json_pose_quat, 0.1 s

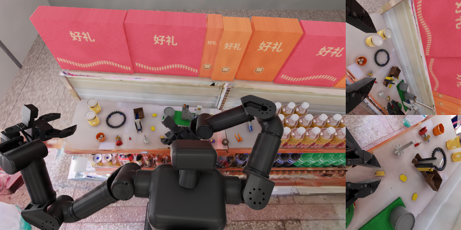R 322 119 42, 31 49 -82, 84 -54 -1, 31. L 266 550 276, 71 -39 -58, -49 -87 -1, 103. Camera -167 46 1088, 53 3 -85, 8 -100 1
{"right": {"position": [0.322, 0.119, 0.042], "rotation": [0.147, -0.837, -0.456, -0.265], "gripper": 0.031}, "left": {"position": [0.266, 0.550, 0.276], "rotation": [0.111, 0.860, -0.226, 0.444], "gripper": 0.103}}

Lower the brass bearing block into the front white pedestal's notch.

{"right": {"position": [0.323, 0.121, 0.037], "rotation": [0.146, -0.837, -0.455, -0.265]}}
